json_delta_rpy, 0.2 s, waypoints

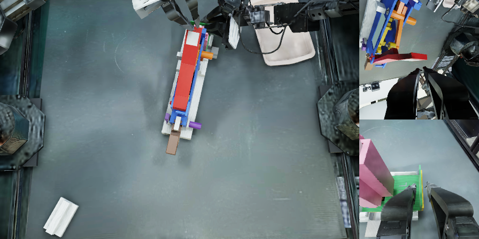R 271 -70 57, 21 85 -49, 97 -25 -1, 11. L 146 -31 279, -25 -44 -86, 32 -88 35, 0. Camera -199 8 874, 24 0 -97, -4 -100 -1

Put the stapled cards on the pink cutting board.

{"right": {"grip": 0.12}, "left": {"position": {"x": -0.4, "y": 0.5, "z": 0.5}, "rotation": {"roll": -0.3, "pitch": -0.1, "yaw": -0.1}}}
